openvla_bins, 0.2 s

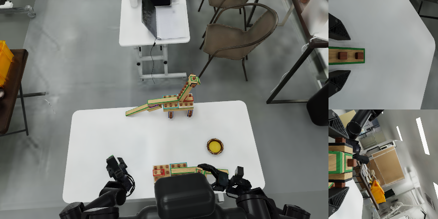R 159 320 1197, -96 -29 3, 21 -62 75, 85. L -305 321 1449, -39 -20 90, 83 -50 25, 57. Camera 1464, -1 -45 -89

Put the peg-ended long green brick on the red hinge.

128 128 128 128 128 128 109 128 128 129 129 128 128 42
